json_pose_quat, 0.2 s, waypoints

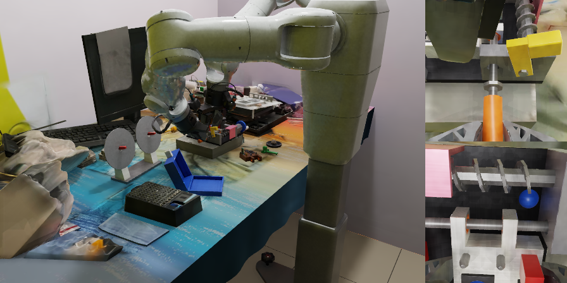R 421 -12 78, 18 0 -98, 2 100 1, 52. L 391 75 68, -1 -66 -75, -100 2 0, 12. Camera -335 999 522, 55 -75 -36, -81 -59 -1
{"right": {"position": [0.421, -0.012, 0.078], "rotation": [0.092, 0.012, 0.996, 0.003], "gripper": 0.052}, "left": {"position": [0.391, 0.075, 0.068], "rotation": [0.251, 0.656, -0.668, 0.246], "gripper": 0.012}}

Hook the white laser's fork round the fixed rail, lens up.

{"right": {"rotation": [0.092, 0.011, 0.996, 0.003], "gripper": 0.065}, "left": {"position": [0.392, 0.075, 0.068], "gripper": 0.000}}
